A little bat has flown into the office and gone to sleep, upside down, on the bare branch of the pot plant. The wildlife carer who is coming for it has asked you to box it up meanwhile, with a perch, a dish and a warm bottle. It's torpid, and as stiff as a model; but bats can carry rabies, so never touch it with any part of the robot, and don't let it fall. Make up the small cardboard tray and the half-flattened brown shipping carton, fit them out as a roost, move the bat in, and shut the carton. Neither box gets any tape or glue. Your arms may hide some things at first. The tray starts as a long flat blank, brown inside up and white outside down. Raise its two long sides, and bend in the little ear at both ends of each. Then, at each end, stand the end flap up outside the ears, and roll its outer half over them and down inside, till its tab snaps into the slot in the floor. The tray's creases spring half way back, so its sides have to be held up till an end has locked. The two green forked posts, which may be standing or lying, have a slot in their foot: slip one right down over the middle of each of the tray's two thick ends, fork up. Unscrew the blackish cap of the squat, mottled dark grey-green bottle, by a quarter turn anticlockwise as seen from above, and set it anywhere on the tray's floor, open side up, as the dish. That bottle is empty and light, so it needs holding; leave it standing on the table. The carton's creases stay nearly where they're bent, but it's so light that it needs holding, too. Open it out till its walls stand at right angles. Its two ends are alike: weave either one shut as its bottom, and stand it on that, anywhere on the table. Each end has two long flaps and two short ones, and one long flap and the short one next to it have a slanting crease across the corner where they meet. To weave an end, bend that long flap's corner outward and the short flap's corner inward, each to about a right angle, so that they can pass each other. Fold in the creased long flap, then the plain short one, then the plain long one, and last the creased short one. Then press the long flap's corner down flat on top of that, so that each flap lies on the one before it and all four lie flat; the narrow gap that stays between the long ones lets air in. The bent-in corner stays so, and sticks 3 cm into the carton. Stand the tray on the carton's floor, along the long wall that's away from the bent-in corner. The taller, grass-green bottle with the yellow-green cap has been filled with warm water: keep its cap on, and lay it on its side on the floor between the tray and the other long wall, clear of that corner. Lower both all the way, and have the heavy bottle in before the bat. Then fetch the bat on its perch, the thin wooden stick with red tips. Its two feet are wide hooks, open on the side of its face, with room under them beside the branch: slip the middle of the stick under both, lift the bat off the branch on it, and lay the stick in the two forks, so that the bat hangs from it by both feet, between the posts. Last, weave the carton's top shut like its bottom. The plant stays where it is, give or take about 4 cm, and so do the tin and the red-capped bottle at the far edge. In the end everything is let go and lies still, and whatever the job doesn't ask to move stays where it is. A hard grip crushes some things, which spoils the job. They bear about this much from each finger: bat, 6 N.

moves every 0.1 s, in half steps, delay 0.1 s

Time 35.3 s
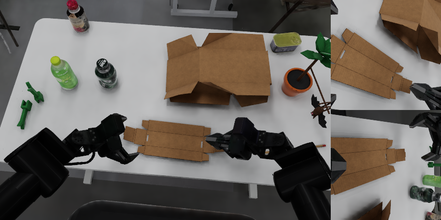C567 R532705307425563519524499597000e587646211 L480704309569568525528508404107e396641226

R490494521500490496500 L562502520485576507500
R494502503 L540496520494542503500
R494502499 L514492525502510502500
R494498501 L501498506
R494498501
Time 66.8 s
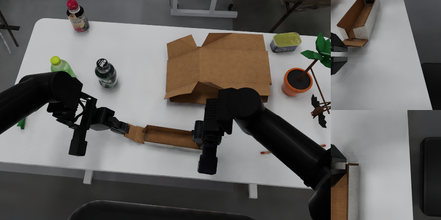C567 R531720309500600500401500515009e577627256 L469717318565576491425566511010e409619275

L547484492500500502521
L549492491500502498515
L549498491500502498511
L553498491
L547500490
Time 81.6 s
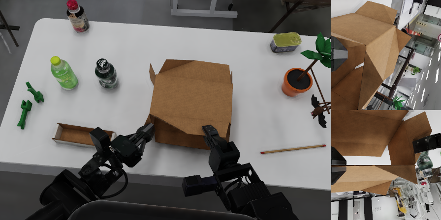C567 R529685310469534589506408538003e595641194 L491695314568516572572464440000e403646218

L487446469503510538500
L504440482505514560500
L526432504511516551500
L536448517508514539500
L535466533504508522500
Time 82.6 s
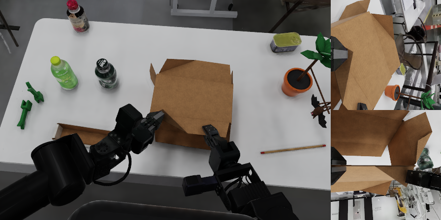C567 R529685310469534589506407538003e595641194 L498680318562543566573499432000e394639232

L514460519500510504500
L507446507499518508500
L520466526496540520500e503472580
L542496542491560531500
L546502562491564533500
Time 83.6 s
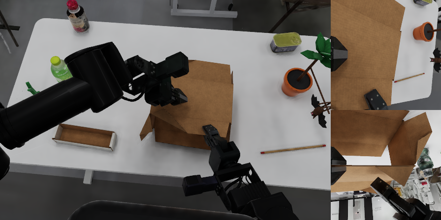C567 R529685310469534589506408538003e595641194 L514682331566575500501499400000e414623275

R500498496500500500520 L496534504
R501498494500500500520 L494524499
R519480468498504504515 L496510500
R539462446497508508500 L496508498
R521462468477520532500 L494508499
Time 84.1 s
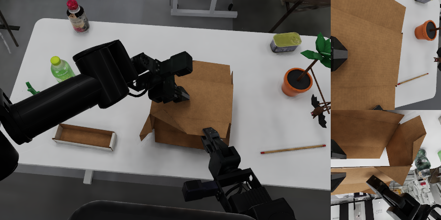C567 R530684305469536588510409541021e595641191 L515685333565576499499500400000e418623277

R490464501461532554500 L494508499
R470450525459540562500 L496508498
R468454527459540562500 L496508498
R471458535459540562488 L496508498
R478462542459542562488 L496508498
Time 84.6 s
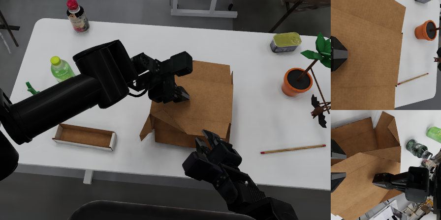C567 R525679303470556577561449561020e582647187 L515685333565576499499500400000e418623277

R493478553459542562483 L496508498
R507498556459542562489 L496508498
R522500540477528534500 L496508498
R520492522497512508500 L496508498
R515494511 L496508498
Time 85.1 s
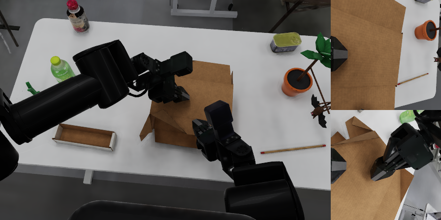C567 R521678311463564567588501548000e557655197 L515685333565576499499500400000e418623277

R511496507 L496508498
R513496507 L496508498
R513496507 L496508498
R509498505 L496508498
R506498503 L496508498
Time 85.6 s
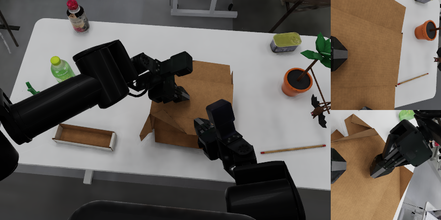C567 R522678312463564567588501547000e557655197 L515685333565576499499500400000e418623277

R504498502 L496508498
L496508498
L496508498
L496508498
L496508498
R501530488498502498500 L498508498
R500560476498506498500 L500508498
R496570478496508500500 L502508498
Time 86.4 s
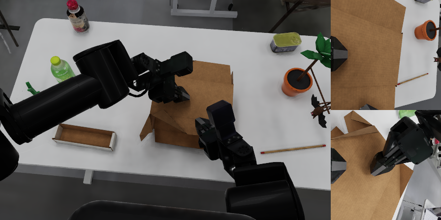C567 R523680311466564569589499546000e556655196 L515685333565576499499500400000e419623277

R493560489494508501500e507498483 L502508498
R496556498494508501500e518500498 L502508498
R508558503496506496500 L502508498
R512560503496506496500 L500508498
R514560505496508498500 L496508498
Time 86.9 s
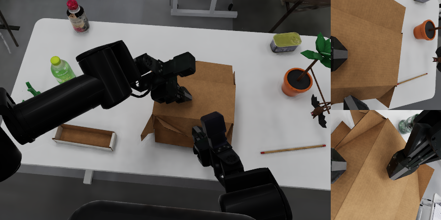C567 R523694311471565570592500539000e556655192 L517685333565576499499500400000e420623277

R507542515496508500500e516502519 L494508501
R506528524496508500500e523502532 L494508501
R515510468498500496500 L494508499
R519506402498492496500 L494508499
R548514383496490496500e579468400 L494508501
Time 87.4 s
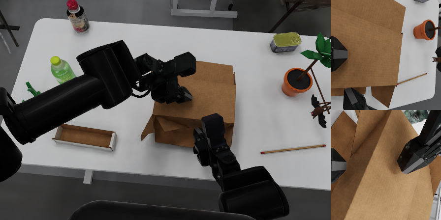C567 R525700309474566570594501534000e559654191 L517685333565576499499500400000e420623277

R579518396494490497500e592458413 L494508501
R621516441495490494500 L494508499
R638518471493488495500 L494508499
R615526532495490492500 L494508501
R575534573495492494500 L494508501
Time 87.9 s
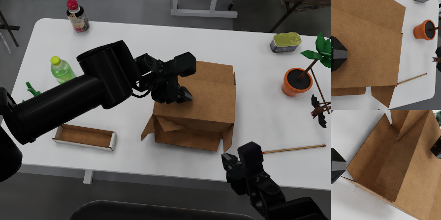C567 R547703294468570564590501543000e578646177 L517685333565576499499500400000e420623277

R502518564 L494508499
R455504532 L494508499
R433502516 L494508501
R442500519 L494508501
R456500528 L494508499
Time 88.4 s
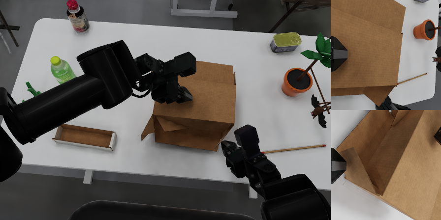C567 R545707305468571563589500546000e578650190 L517685333565576499499500400000e420623277

R461500532 L494508499
R473500535 L494508501
R481498536 L494508501
R467504493496506496500 L494508499
R447510449489512495500 L492508499
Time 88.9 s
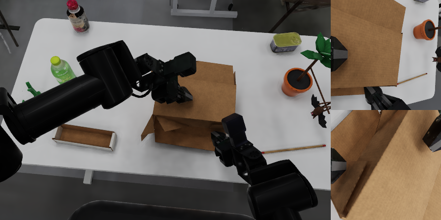C567 R538707312470572563590499544000e573652196 L517685333565576499499500400000e420623277

R427528426484514497500 L492508501
R431542430482516496500 L494508501
R446556461484514497500 L494508499
R465566491486512499500e470506525 L492508499
R490546523492508499500e498504546 L492508501
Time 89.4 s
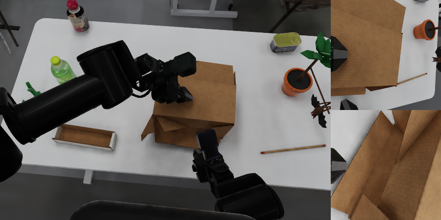C567 R525716300481581556595500531000e559654192 L517685333565576499499500400000e420623277

R502516548 L494508501
R512488539 L494508499
R512470523 L494508499
R508468523e523498528 L494508499
R507470533e526496538 L494508499
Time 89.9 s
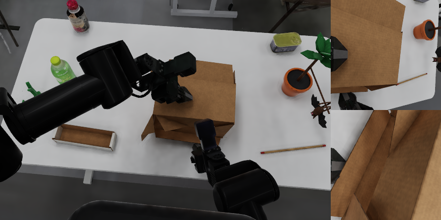C567 R526717306482582554596501529000e560655201 L517685333565576499499500400000e420623277

R516480541 L494508499
R514488543 L494508499
R504460502502484498500 L494508499
R493426463502470500500 L494506499
R496390478504446502500 L457486496500496500500
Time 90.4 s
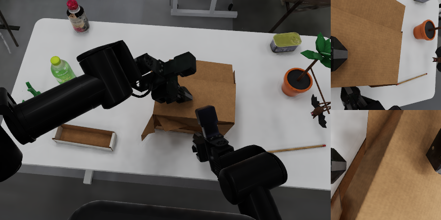C567 R525709311478582554593501536000e567653210 L517685333565576499499500400000e418623276

R497370510506428503500e653430590 L421466491500490500500
R507366560512424499500e651396635 L394470480502482496500
R503382580512424497500 L388480462505476491500
R496436609510428497500 L381512449501474492500
R494484629510432497500 L383524447501474492500
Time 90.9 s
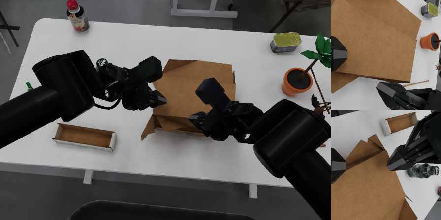C567 R519680318443576531551504586000e593636231 L495682327567574510514501401000e399622266

R506532586504460496500 L410562460501474492500
R503548538502488496500 L435598468499474492500
R500544504 L455620472497474492500
R498526496 L460624478499474492500
R500516498 L488600481499478492500e524552458
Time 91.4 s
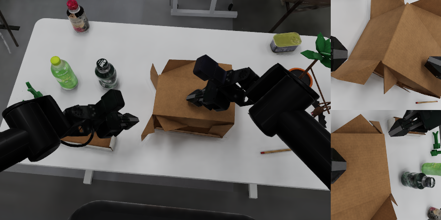C567 R518685332438577519529500596000e591626247 L476702320567569528537502407000e387625249

R502518498 L512578479497484494500e533550467
R504518496 L521530492499492494500
R505516493 L510504501
R505516493 L503490512
R505516493 L505488510
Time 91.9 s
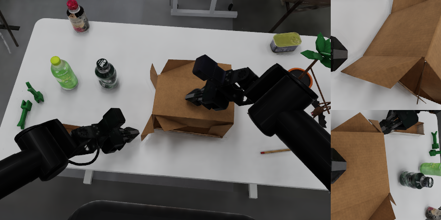C567 R518685333438576519528499596000e590627247 L476717316566568533545499411000e391632243

R505516493 L505488510
R505516493 L505488510
R505516493 L505492506
R505516493 L504494504
R505516493 L504496504
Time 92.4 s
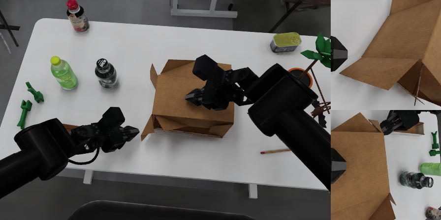C567 R518685333438576519528499596000e590627247 L476716317566567533546499411000e391632243

R505516493 L502496502
R505516493
R505516493
R505516493
R505516493
R503516494 L524502482502488500500
R499516494 L549504461504478498500
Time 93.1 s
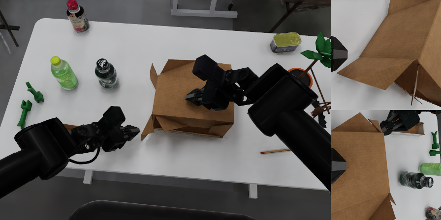C567 R517685333438576519528499596000e590627247 L477715317565567536548501412000e392633242

R497516494 L560506452501478494500
R499516494 L545506470499476494500
R501516494 L541504486499476494500
R503516494 L543502490502476496500
R505516493 L546502496502474496500
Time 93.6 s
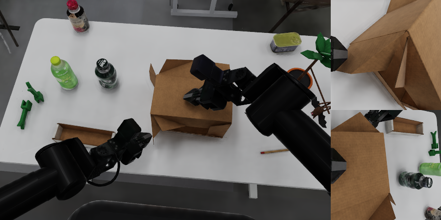C567 R516685333438576519528499596000e589627248 L487716313557564552566502425000e397639236

R505516493 L548502500501476494500
R505516493 L543502508501476494500
R505516493 L537502515502474496500
R505516493 L534500521501474494500
R505516493 L532500523503476494500
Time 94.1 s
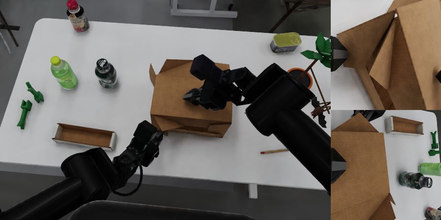C567 R516685333438576519528499596000e589627248 L497716315545560566582501443000e407647231

R505516493 L511492471500480498500
R505516493 L496484412496486500500
R505516493 L498452416494490501500
R505516493 L507422447492490501500
R505516493 L520386496496488500500e513506489
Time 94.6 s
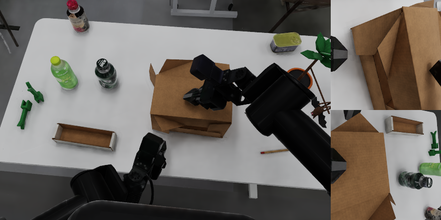C567 R516685333438576519528499596000e589627248 L498709305534562571590500457000e410649224

R505516493 L522378518496488500500e536514503
R505516493 L525402550498488498500
R505516493 L521434578500490498500
R505516493 L501490554500494498500
R505516493 L482532522
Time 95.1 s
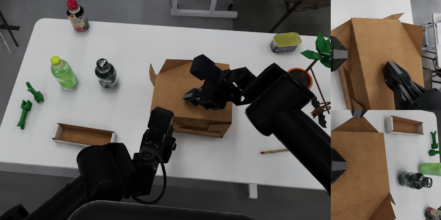C567 R516685333438576519528499596000e589627248 L502688314527564572594499466000e418652227

R505516493 L476554498
R505516493 L482550496
R505516493 L484550495
R505516493 L481556494
R505516493 L486546503
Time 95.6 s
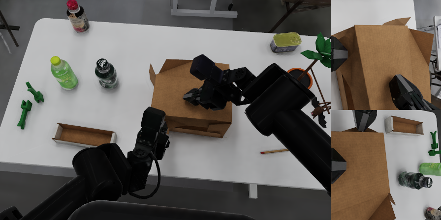C567 R516685333438576519528499596000e590627248 L498698316527563573594499466000e415651227

R505516493 L492532517
R524492494498498496514 L493490495500510504514
R540466494498498496507 L492456461498522504506
R591470502500496496513 L495410468497542508509
R625482511500494496508 L495380494495556511505
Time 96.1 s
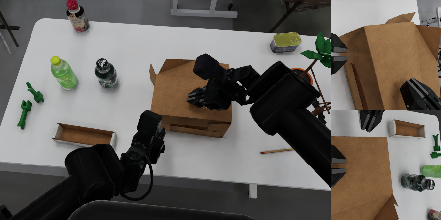C567 R520682331438577516525500597008e592625247 L496697312534567566589500455007e409647230

R650500512499496492517 L478384564501558510514
R646498511501496492512 L462416606503558510511
R633524508499494494518 L448456629503554514516
R581524505500498496513 L460480592503532512511
R572538501497500494508 L464490588501532510507
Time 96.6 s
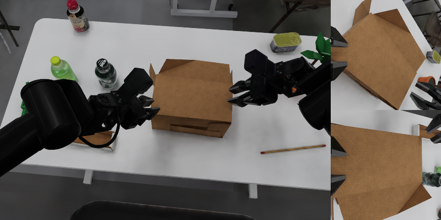C567 R550683333440579512519500598031e600619245 L490679326556573540555503417026e396630255

R548522502 L481498554499528506500
R528564501498498496509 L465526574501532510510
R504602502500492498509 L474562569495552511510
R502610496498492498506 L469606553493556517512
R502588496498496498500 L490622523493558513507
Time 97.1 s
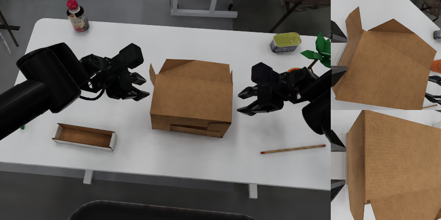C567 R559700334443581509515499599044e595622248 L484687342562577515520503402039e400621268

R502544502 L496618502493548511500
R500512502 L498596500495538511500
R500494504 L500548504499520506500
R498496502 L504514504
R500496502
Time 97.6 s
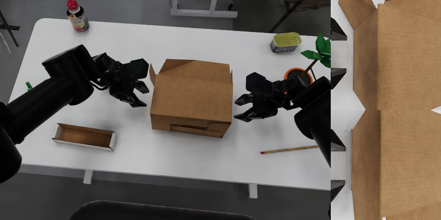C567 R559709333443582508514500599044e586624253 L483708343557582492486500401044e420624277

R504498502
R502498502
hold
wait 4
R482498506500498500500 L518500496498498500500
R465500509 L537500493
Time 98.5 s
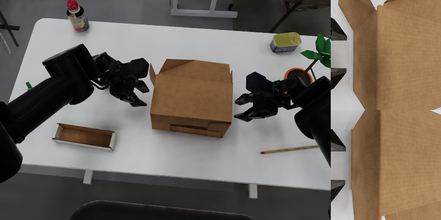C567 R559708334443582508514500599044e586624253 L483708344557582492487500401044e421623277

R461500508 L540498494
R470502503 L528498495
R478502500 L516500499
R478502500 L516500499
R480492496508496499500 L516488495508500497500
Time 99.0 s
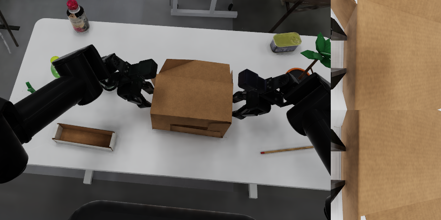C567 R554708335444582508514500599045e586625252 L489709343556582492488499401044e421624277

R481480492514496499500 L517478490516500495500
R480462476534496499500 L516460474535504491500
R477450468554498495500 L515446468551506489500
R475456448564496494500 L512450451561508486500
R470464438570494494500 L509458445569506486500
